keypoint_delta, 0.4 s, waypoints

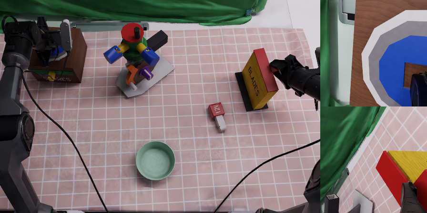R 358 750 426, -39 58 71, 49 79 -38, 34. L -338 791 527, -3 90 44, 5 44 -90, 0. Camera 912, 1 93 37, 100 -1 0

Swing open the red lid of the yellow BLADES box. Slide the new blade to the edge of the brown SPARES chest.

R483481496506512495527490518 L499508476501501495500502495
